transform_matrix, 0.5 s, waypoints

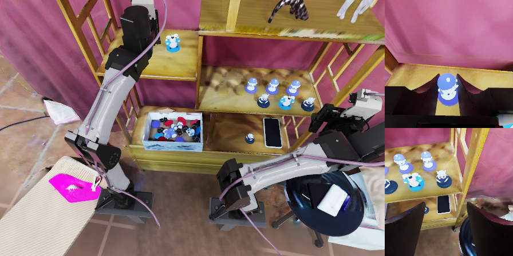R 212 -433 385, 97 -12 -21, -13 -99 -1, 71. L 462 146 487, 99 12 -5, 11 -99 -3, 29. Camera -196 -47 900, 54 3 -84, 8 -100 1
right matrix: 0.209 -0.127 0.970 0.212 -0.039 -0.992 -0.122 -0.433 0.977 -0.013 -0.212 0.385; gripper: 0.071
left matrix: 0.054 0.115 0.992 0.462 -0.021 -0.993 0.116 0.146 0.998 -0.027 -0.051 0.487; gripper: 0.029

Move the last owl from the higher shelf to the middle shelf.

right matrix: 0.209 -0.127 0.970 0.212 -0.040 -0.992 -0.122 -0.433 0.977 -0.013 -0.212 0.385; gripper: 0.072
left matrix: 0.026 0.116 0.993 0.458 -0.012 -0.993 0.116 0.148 1.000 -0.015 -0.025 0.503; gripper: 0.014
